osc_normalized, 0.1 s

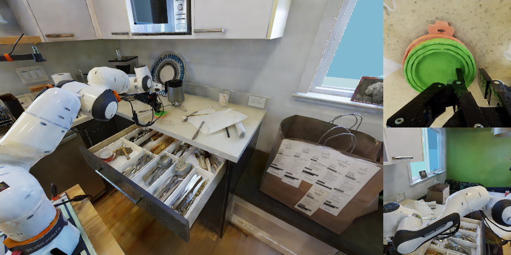R 754 361 28, 24 5 -97, -6 100 4, 25. Camera 143 -556 535, 62 58 -53, 67 -74 -2

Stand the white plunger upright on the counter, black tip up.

[0.000, 0.000, 0.000, 0.000, 0.000, 0.000, 0.43]
